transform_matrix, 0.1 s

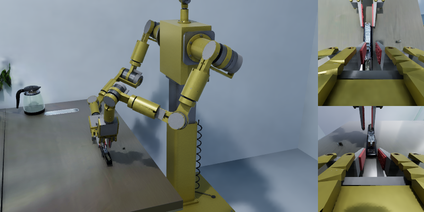R 476 34 17, 5 91 -40, 100 -6 0, 28. L 472 132 55, -3 -51 -86, -100 6 0, 21. Base. Camera 815 1781 872, -33 -88 -34, -94 35 0
right matrix: 0.024 0.998 0.054 0.476 0.402 -0.059 0.914 0.034 0.915 0.000 -0.403 0.017; gripper: 0.028
left matrix: -0.053 -0.998 -0.034 0.472 -0.857 0.063 -0.512 0.132 0.513 0.002 -0.858 0.055; gripper: 0.021
base: 0.000 0.000 0.000

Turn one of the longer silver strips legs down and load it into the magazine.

right matrix: 0.026 0.998 0.055 0.476 0.403 -0.060 0.913 0.034 0.915 -0.001 -0.404 0.017; gripper: 0.017
left matrix: -0.055 -0.998 -0.034 0.470 -0.841 0.064 -0.537 0.133 0.538 -0.001 -0.843 0.055; gripper: 0.022
